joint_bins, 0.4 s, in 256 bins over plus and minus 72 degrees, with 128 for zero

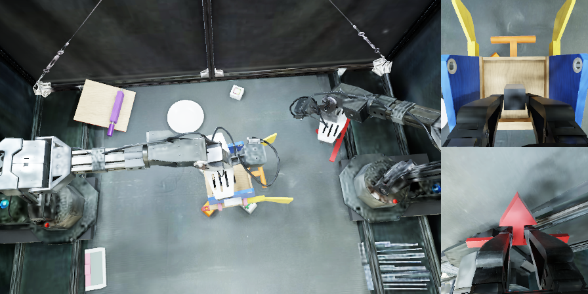R joints -51 -10 47 -4 65 -19, 159 -361 69, -14 -21 -97, 87 -49 -2, 14. L joints 4 17 -12 1 67 -4, 33 -25 187, 2 -29 -96, -99 -10 1, 28. Camera -160 -4 981, 32 -1 -95, -7 -100 -1

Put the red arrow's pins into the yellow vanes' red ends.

128 122 122 128 139 127 0 123 131 123 142 135 75 0
